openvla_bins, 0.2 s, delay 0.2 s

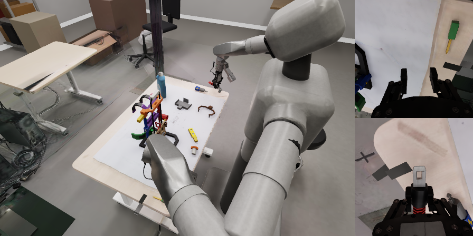R 287 -234 1406, 1 72 70, -77 45 -45, 22. L -62 241 794, 0 51 86, -28 83 -49, 33. Camera 844, 0 -72 -69

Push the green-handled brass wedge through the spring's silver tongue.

128 128 128 128 128 128 0 129 137 129 119 129 129 122
